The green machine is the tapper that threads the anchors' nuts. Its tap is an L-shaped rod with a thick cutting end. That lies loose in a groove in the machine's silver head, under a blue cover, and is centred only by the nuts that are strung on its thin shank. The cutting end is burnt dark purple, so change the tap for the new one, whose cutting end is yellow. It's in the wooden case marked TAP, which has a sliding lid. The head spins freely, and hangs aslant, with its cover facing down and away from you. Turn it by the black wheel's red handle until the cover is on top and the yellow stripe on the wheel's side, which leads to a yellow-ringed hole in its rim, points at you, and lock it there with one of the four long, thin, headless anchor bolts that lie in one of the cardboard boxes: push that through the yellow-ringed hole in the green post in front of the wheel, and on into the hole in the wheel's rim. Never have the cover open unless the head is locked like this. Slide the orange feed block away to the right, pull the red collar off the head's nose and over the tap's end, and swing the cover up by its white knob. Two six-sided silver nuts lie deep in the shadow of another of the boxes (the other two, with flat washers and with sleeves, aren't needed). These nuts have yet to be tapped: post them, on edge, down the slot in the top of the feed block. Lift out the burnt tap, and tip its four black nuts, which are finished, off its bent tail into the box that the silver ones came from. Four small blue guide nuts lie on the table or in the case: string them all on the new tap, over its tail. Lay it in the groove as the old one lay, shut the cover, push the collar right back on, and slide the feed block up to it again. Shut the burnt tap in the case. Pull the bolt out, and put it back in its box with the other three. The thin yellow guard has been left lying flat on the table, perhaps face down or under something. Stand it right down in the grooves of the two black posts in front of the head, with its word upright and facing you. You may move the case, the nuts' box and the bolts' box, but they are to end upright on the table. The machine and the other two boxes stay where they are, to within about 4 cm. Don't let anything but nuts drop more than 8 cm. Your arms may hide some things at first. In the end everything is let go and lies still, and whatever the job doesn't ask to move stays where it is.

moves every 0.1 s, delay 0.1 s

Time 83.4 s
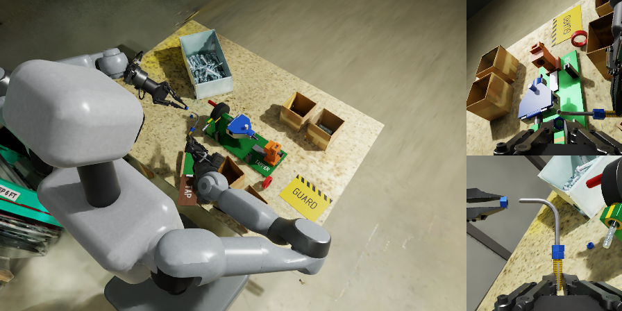C559 R458754430463531588571570505010e552707303 L458731443579559484446555437014e321678413

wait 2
L504501496
L509501492
L511503491
L509505493
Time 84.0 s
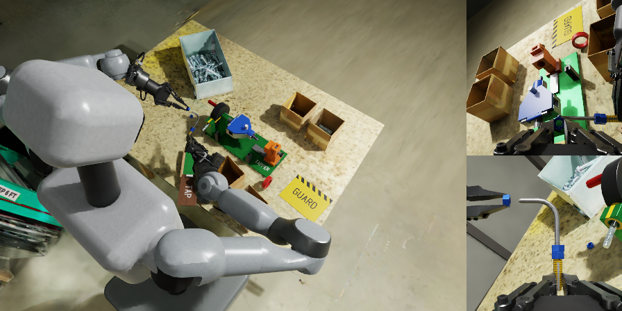C559 R458754430463531588571570505010e552707303 L460731442579559484446555437014e322676414

L507508497
L507509499
L507510500
L507510501
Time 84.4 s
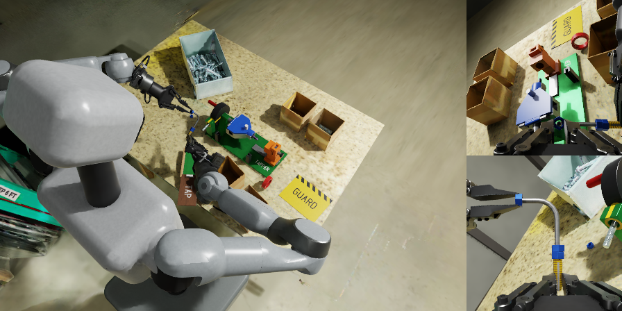C559 R458754430463531588571570505010e552707303 L463734441579559484446555437014e324673417

L504506501
L501503500
hold
hold
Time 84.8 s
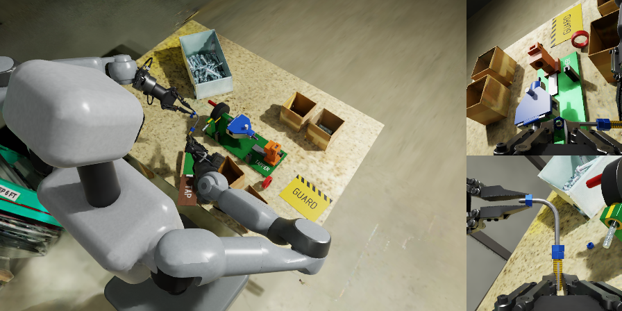C559 R458754430463531588571570505010e552707303 L465735441579559484446555437014e326671419

L500501500500500500514
L500501500500500500513
L500500500500500500511
hold
hold
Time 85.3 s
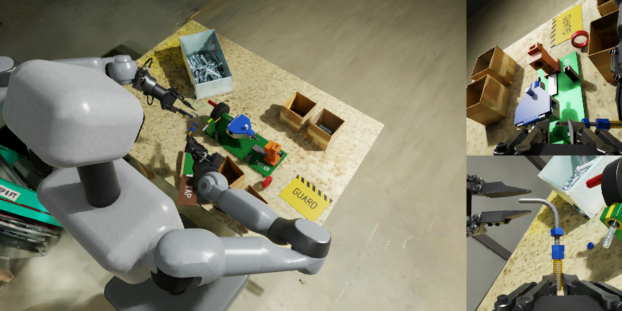C559 R458754430463531588571570505010e552707303 L465736441579559484446555437025e326671419

hold
hold
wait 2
L493492500
L486485499
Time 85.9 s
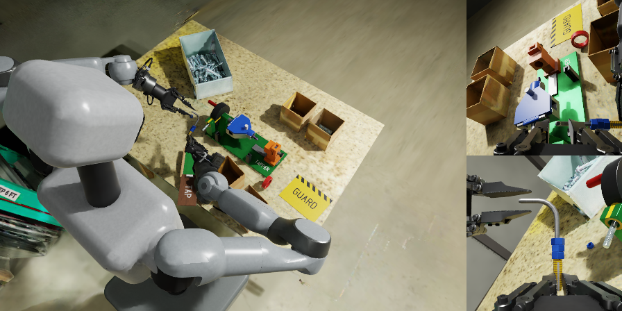C559 R458754430463531588571570505010e552707303 L464735441579559483445555437025e326671419

L484500516498497508500
L485521532495494517500
L487539546494491522500
L486551550493489525500
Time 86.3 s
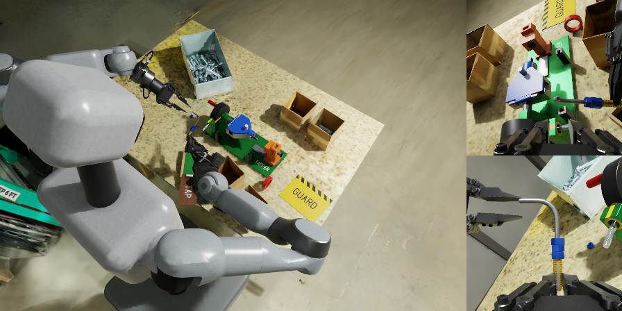C559 R458754430463531588571570505010e552707303 L458739448570570484441543431025e330668421

L486557550493489525500
L487557550494489525500
L487557547494488524500
L489553545495488523500
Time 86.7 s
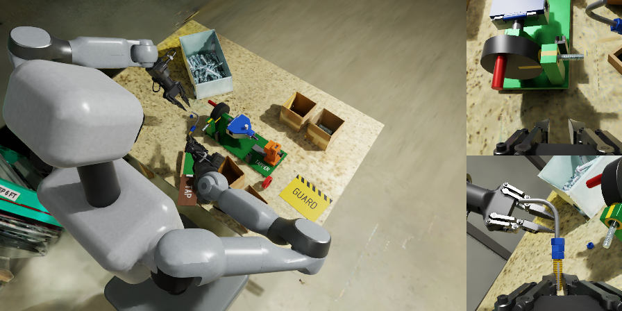C559 R458754430463531588571570505010e552707303 L454761467544589485443514419025e353657435

L492544533497491516500
L497536521499494510500e533517511
L499527508499496505500e517517506
L504521500
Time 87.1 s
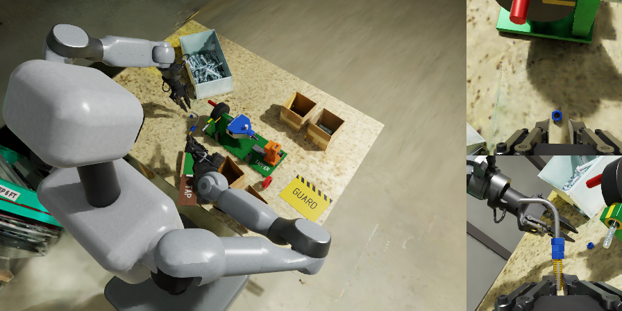C559 R458754430463531588571570505010e552707303 L452777478526595485450500413025e373660442

L505515498
L504513497
L504512498
L504512498
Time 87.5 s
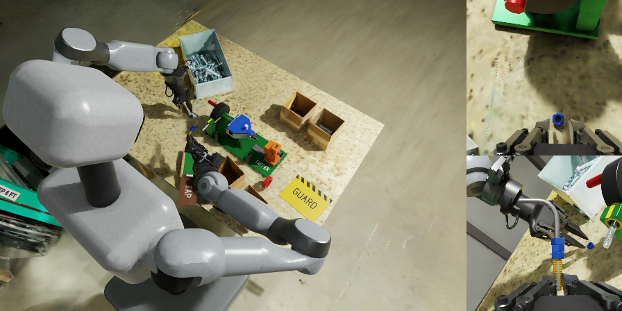C559 R458754430463531588571570505010e552707303 L453784477526595485451499413025e376663443

L503507498
L502502499
hold
hold
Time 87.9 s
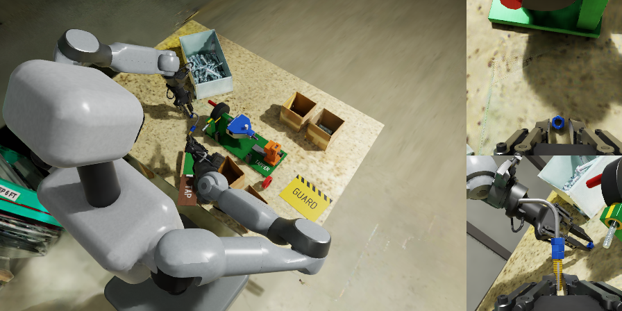C559 R458754430463531588571570505010e552707303 L454786477526595485451499413025e377665444

hold
hold
L500500500500500500475
L500500500500500500475
L500500500500500500485
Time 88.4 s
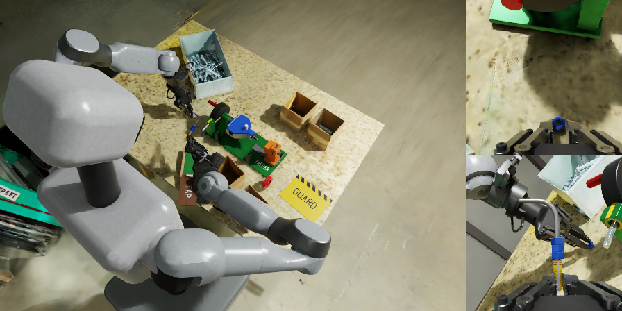C559 R458754430463531588571570505010e552707303 L454786477526595485451499413015e377665444

L500500500500500500487
L500500500500500500487
L500500500500500500487
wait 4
L497491502
L495481503
L494467497502502496490
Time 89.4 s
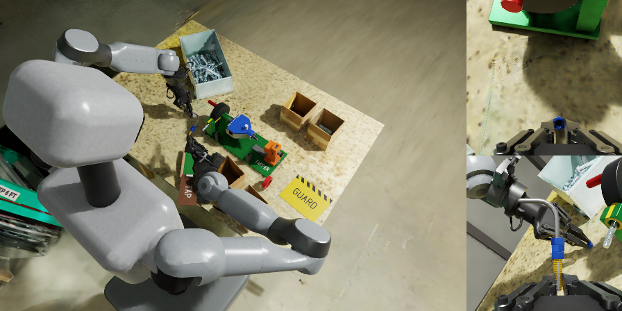C559 R458754430463531588571570505010e552707303 L454784477526595484451499413014e375664443

L495460488503504491490
L498453473504507484490
L502449463505510480490
L504447456505511478490
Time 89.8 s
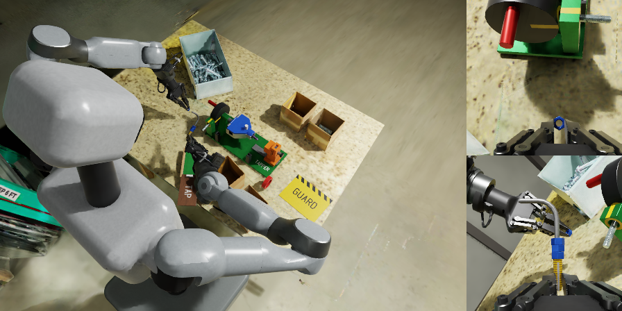C559 R458754430463531588571570505010e552707303 L452767472540591488446513417014e357659437

L505446455506511478490
L505446455506511478490
L506446456506511478490
L505450461505510480490
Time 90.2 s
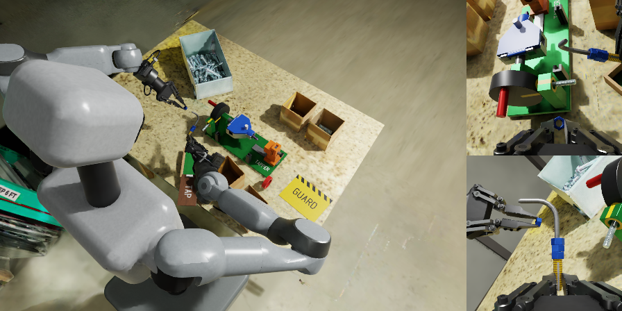C559 R458754430463531588571570505010e552707303 L454746456565575487442537428014e332667423

L504454465505509482490
L508473477504506487490
L512489486502504492490
L507500493501502497490
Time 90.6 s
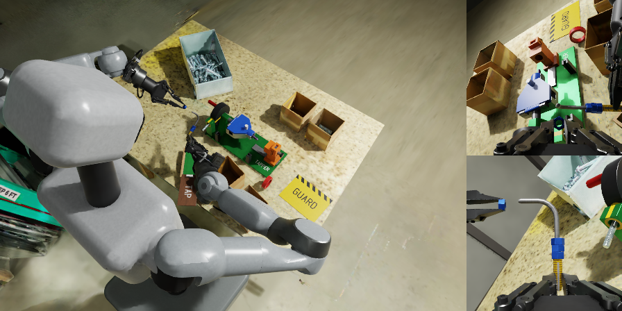C559 R458754430463531588571570505010e552707303 L456731444578560484445555437014e321678413

L501503496
L499502498
L499501499
L499501499
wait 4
L505500496
L509500492
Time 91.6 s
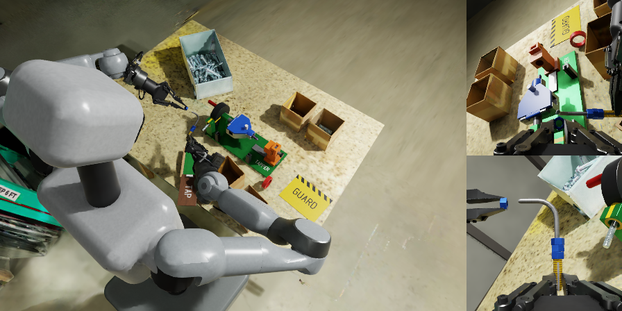C559 R458754430463531588571570505010e552707303 L458731443579559484445556437014e321677413

L511502492
L510505494
L508508498
L507509499
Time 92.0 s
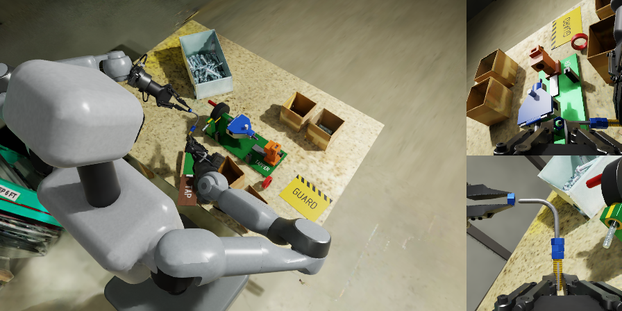C559 R458754430463531588571570505010e552707303 L462732441579559484445556438014e323675416

L507509501
L508509501
L505506501
L501502500
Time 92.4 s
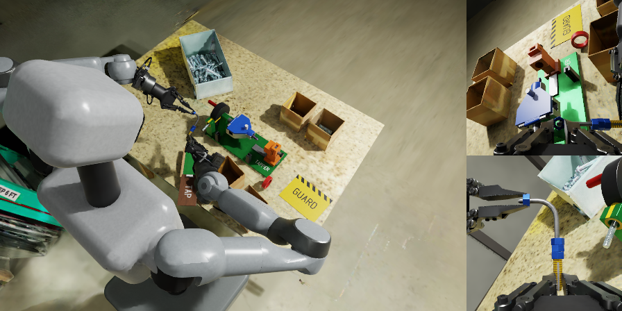C559 R458754430463531588571570505010e552707303 L464735441579559484445556438014e326672418

hold
hold
L500500500500500500521
L500500500500500500521
L500500500500500500518
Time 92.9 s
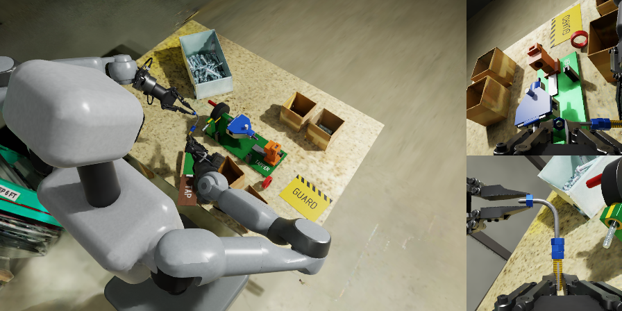C559 R458754430463531588571570505010e552707303 L465736441579559483445556438022e326671419

L500500500500500500506
hold
hold
hold
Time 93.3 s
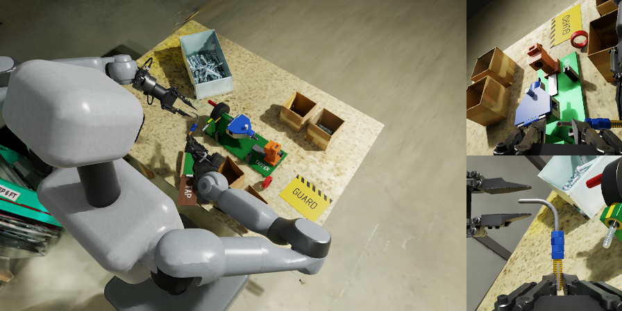C559 R458754430463531588571570505010e552707303 L465736441579559483445556438033e326672419

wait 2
L494493500
L488486499
L507486492496499505500
L528493484493498510500
L547505484492499515500
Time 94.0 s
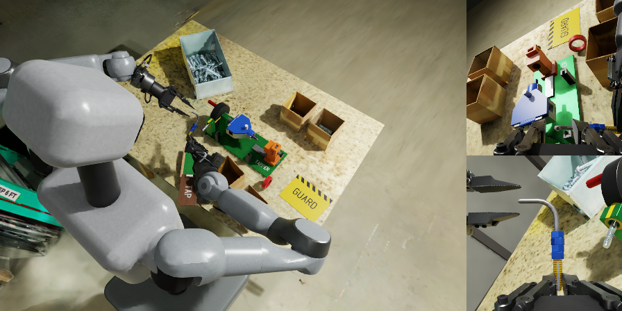C559 R458754430463531588571570505010e552707303 L465732438576562481444549434033e329670420

L555518488491498517500
L560524500492497518500
L559527509493496518500
L559527519494496517500
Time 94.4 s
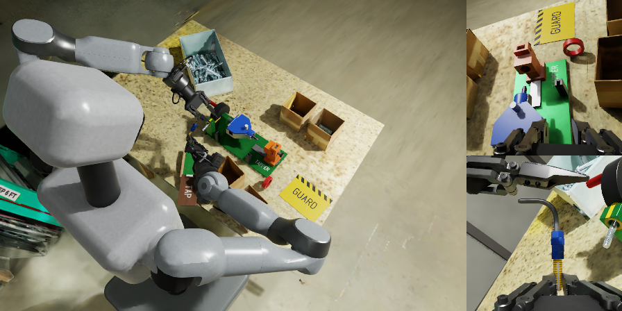C559 R458754430463531588571570505010e552707303 L487739434560576474437525426033e362651436

L558526523494497517500
L551525525496497515500
L545523523498498512500e575521498
L530522514499499507500e547521498
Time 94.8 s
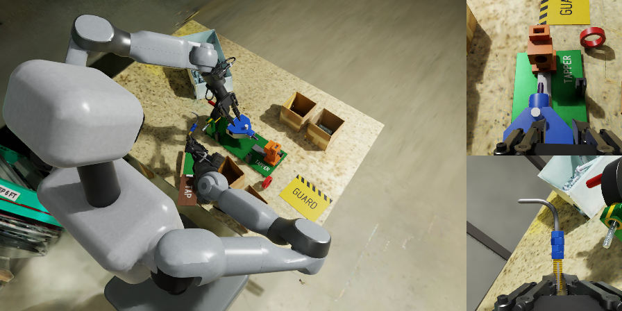C559 R458754430463531588571570505010e552707303 L508750440541585468435503424033e398650440

L520520505
L510518499
L509516495
L506508496
